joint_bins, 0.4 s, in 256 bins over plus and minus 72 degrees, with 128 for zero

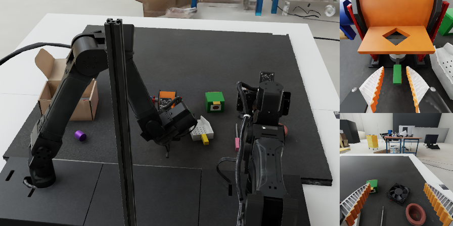R joints 0 1 0 -5 -1 -2, 243 -299 201, 99 -7 -10, -7 -100 2, 90. L joints -67 121 50 12 -56 -53, 273 -19 36, 87 4 -49, 3 -100 -2, 37. Camera -727 -118 813, 81 7 -59, 8 -100 0

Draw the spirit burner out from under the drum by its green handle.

128 128 128 128 128 128 255 128 128 128 128 128 128 101
